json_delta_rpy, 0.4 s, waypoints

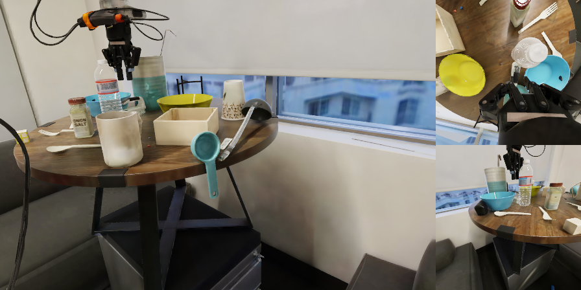R 619 153 138, -5 -2 -100, -23 97 -1, 34. Camera 62 -610 226, 76 55 -36, 57 -82 -5

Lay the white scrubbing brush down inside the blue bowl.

{"arm": {"position": {"x": 4.5, "y": 2.7, "z": -9.2}, "rotation": {"roll": 0.2, "pitch": 1.4, "yaw": 0.2}}}
